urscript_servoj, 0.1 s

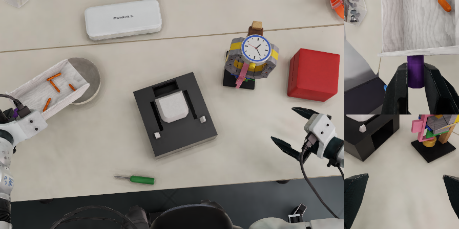R joints -37 -109 85 -1 91 -42 45, 239 -258 112, 63 63 -45, 70 -71 -1, 83. L joints -51 101 -55 5 -25 8 -24, 335 355 129, 69 5 -72, -68 -28 -68, 16. Camera 93 22 938, 24 -3 -97, -12 -99 0
servoj([-0.6374, -1.9106, 1.4909, -0.0168, 1.5960, -0.7294, 0.7851]) # right
rq_move(0) # right
servoj([-0.8913, 1.7701, -0.9647, 0.0863, -0.4425, 0.1428, -0.4266]) # left
rq_move(206) # left

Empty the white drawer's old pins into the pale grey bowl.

servoj([-1.0811, 1.6437, -0.9214, 0.2073, -0.1378, 0.1647, -0.7294]) # left
rq_move(255) # left
